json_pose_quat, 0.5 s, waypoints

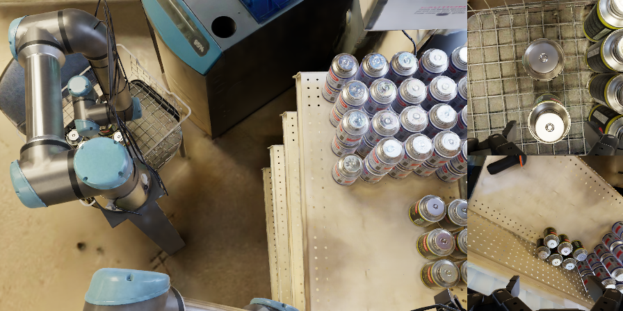R 373 -358 398, 46 4 -89, 0 100 5, 88. L 45 752 -562, 0 -1 -100, -100 -9 0, 87. Camera 57 -122 1312, 16 24 -96, 82 -57 0
{"right": {"position": [0.373, -0.358, 0.398], "rotation": [0.234, 0.006, 0.972, 0.023], "gripper": 0.088}, "left": {"position": [0.045, 0.752, -0.562], "rotation": [0.004, 0.739, -0.673, 0.002], "gripper": 0.087}}

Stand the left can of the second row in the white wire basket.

{"left": {"position": [0.117, 0.676, -0.387], "rotation": [0.000, 0.647, -0.762, 0.003], "gripper": 0.088}}
